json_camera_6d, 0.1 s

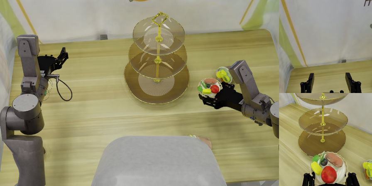R 214 -5 1059, -59 -28 76, 74 -56 37, 55. L -262 -123 1020, 5 -67 74, 100 3 -4, 70. Camera 1047, 0 -52 -85
{"right": {"position": [0.214, -0.005, 1.059], "rotation": [-0.323, -0.780, -0.535, 0.739, -0.562, 0.372], "gripper": 0.055}, "left": {"position": [-0.262, -0.123, 1.020], "rotation": [-0.002, -0.739, -0.674, 0.999, 0.031, -0.037], "gripper": 0.070}}

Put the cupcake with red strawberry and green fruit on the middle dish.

{"right": {"position": [0.194, -0.030, 1.056], "rotation": [-0.340, -0.771, -0.538, 0.721, -0.581, 0.377], "gripper": 0.014}, "left": {"position": [-0.262, -0.123, 1.020], "rotation": [-0.002, -0.739, -0.674, 0.999, 0.031, -0.037], "gripper": 0.070}}
